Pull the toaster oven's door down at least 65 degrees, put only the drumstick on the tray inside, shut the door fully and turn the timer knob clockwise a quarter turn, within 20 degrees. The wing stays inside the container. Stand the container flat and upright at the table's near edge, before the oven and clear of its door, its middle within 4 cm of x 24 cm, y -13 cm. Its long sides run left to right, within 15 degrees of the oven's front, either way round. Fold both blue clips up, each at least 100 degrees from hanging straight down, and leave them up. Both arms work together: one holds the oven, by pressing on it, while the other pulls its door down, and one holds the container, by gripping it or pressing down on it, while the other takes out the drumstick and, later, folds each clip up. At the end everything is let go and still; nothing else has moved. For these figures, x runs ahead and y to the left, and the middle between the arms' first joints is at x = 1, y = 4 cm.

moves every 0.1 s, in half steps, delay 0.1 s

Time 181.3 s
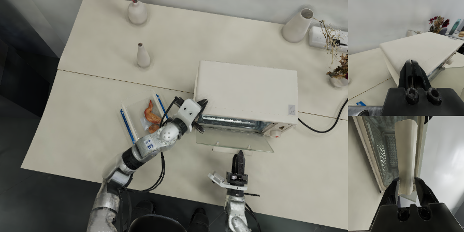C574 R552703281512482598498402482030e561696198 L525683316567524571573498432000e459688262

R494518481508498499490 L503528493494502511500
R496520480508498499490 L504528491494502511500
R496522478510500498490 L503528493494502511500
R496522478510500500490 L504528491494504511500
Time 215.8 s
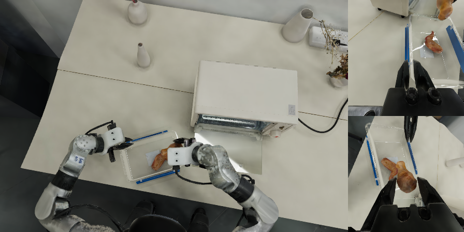C574 R501705284441575529497462593041e557677237 L465718290574565520529496404007e417686238

R571494534538530485490
R573492534538532485490
R575492533538532485490
R577492535538532483490
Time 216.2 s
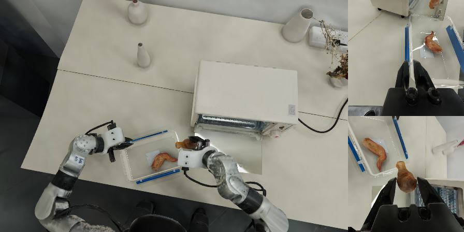C574 R515705288456571555509443582041e562676230 L465718290574565520529496404007e417686238

R580492536538532483490
R582492536540532483490
R586494535540532483490
R588494535540532483490
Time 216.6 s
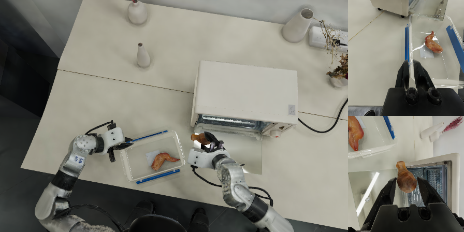C574 R526705292471563572516429569041e565677225 L465718290574565520529496404007e417686238

R590492535540530483490
R590492535540530483490
R589494543537530481490
R585498552535528481490
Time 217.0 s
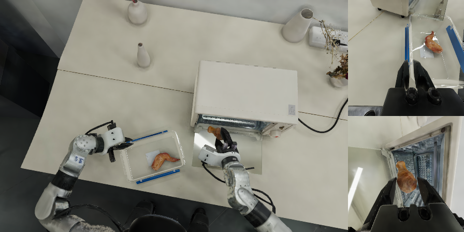C574 R539706297489549586520416550041e566680221 L465718290574565520529496404007e417686238

R562500540526520485490
R544512543514514489490
R529514548507508493490
R523514549505504493490
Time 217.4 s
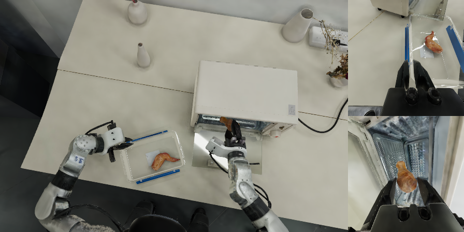C574 R547706305500538593521409537041e564683223 L465718290574565520529496404007e417686238

R524512540503504491490
R518512533503502493490
R514510530501502494490
R515508526501502494490
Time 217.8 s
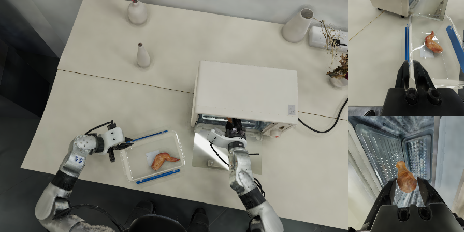C574 R549709312501537593520409536041e561685228 L465718290574565520529496404007e417686238

R511506518501502494490
R511506514501502494490
R511506514503502493490
R509506517503500493490
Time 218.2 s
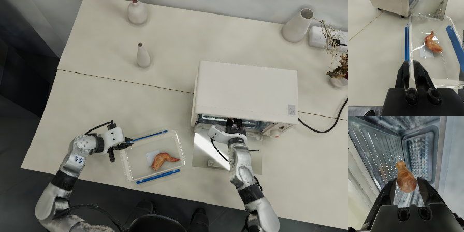C574 R549710315502537593520409536041e559685230 L465718290574565520529496404007e417686238

R509506517503500493490
R510502512503500493490
R507500507
R507498505
